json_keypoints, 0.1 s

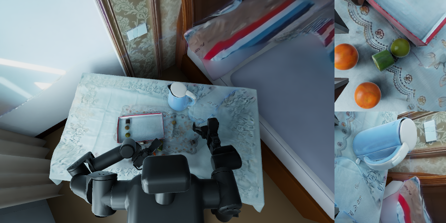R 365 -222 220, 82 13 -55, 15 -99 -1, 107. L 194 96 38, 18 -17 -97, -70 -71 0, 66. Camera 64 -15 1219, 34 0 -94, -2 -100 -1
{"right": {"points": [265.6, -237.9, 286.1, 355.3, -159.8, 220.7, 373.9, -285.1, 219.3]}, "left": {"points": [172.1, 116.5, 154.0, 163.5, 65.1, 37.7, 223.8, 126.2, 38.0]}}

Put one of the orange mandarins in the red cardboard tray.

{"left": {"points": [172.1, 115.4, 146.1, 162.4, 63.8, 29.8, 223.5, 125.4, 29.7]}}
